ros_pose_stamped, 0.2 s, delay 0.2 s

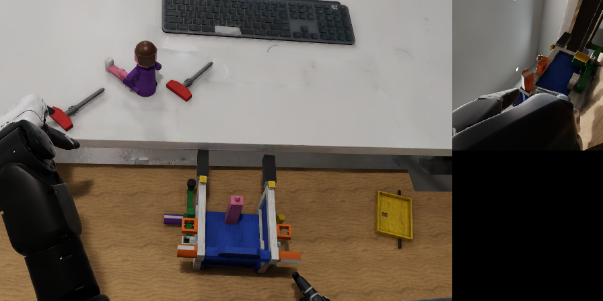R 304 -41 -43, 73 49 47, 54 0 -84, 22, tips -22 93 166, -23 137 174, -27 102 120, -46 104 116, -64 103 111. L 500 353 49, 37 -42 -83, 77 63 2, 67, tips -7 76 167, -7 158 176, 7 99 121, 26 105 118, 44 109 116. Camera 8 192 713, 57 -13 -81, -2 -99 14
right_pose: {position: {x: 0.3036, y: -0.0410, z: -0.0433}, orientation: {x: -0.486, y: 0.167, z: -0.516, w: 0.686}}
right_gripper: {position: 0.0219}
right_thumb: {thumb_x: -0.0217, thumb_y: 0.0929, thumb_z: 0.1661}
right_index: {index_x: -0.0229, index_y: 0.1367, index_z: 0.1743}
right_middle: {middle_x: -0.0270, middle_y: 0.1019, middle_z: 0.1204}
right_ring: {ring_x: -0.0456, ring_y: 0.1041, ring_z: 0.1159}
right_little: {little_x: -0.0639, little_y: 0.1025, little_z: 0.1111}
left_pose: {position: {x: 0.5001, y: 0.3532, z: 0.0489}, orientation: {x: 0.412, y: 0.863, z: -0.114, w: 0.268}}
left_gripper: {position: 0.0675}
left_thumb: {thumb_x: -0.0066, thumb_y: 0.0765, thumb_z: 0.1667}
left_index: {index_x: -0.0066, index_y: 0.1579, index_z: 0.1765}
left_middle: {middle_x: 0.0066, middle_y: 0.0992, middle_z: 0.1215}
left_ring: {ring_x: 0.0257, ring_y: 0.1055, ring_z: 0.1181}
left_little: {little_x: 0.0443, little_y: 0.1086, little_z: 0.1156}

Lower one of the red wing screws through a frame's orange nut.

right_pose: {position: {x: 0.3036, y: -0.0409, z: -0.0433}, orientation: {x: -0.486, y: 0.167, z: -0.516, w: 0.686}}
right_gripper: {position: 0.0282}
right_thumb: {thumb_x: -0.0217, thumb_y: 0.0933, thumb_z: 0.1660}
right_index: {index_x: -0.0228, index_y: 0.1365, index_z: 0.1742}
left_pose: {position: {x: 0.5217, y: 0.3754, z: 0.0442}, orientation: {x: 0.371, y: 0.881, z: -0.109, w: 0.272}}
left_gripper: {position: 0.0733}
left_thumb: {thumb_x: -0.0066, thumb_y: 0.0768, thumb_z: 0.1667}
left_index: {index_x: -0.0065, index_y: 0.1575, index_z: 0.1765}
left_little: {little_x: 0.0443, little_y: 0.1086, little_z: 0.1157}
